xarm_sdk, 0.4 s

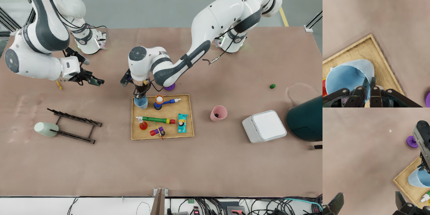R 418 -317 248, -34 35 -88, 58 81 10, 85. L 452 -93 109, 6 -5 -100, -90 42 -8, 4. Camera 829 28 933, -34 -2 -94, 0 100 -2
right.set_servo_cartesian([418.0, -316.5, 248.1, 173.5, -28.2, 147.4])
right.set_gripper_position(850)
left.set_servo_cartesian([452.1, -93.2, 108.8, -175.6, -1.3, -115.1])
left.set_gripper_position(42)

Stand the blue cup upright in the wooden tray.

right.set_servo_cartesian([418.0, -316.6, 248.1, 173.5, -28.3, 147.4])
left.set_servo_cartesian([450.1, -89.8, 98.8, -175.1, -0.8, -115.5])
left.set_gripper_position(1)
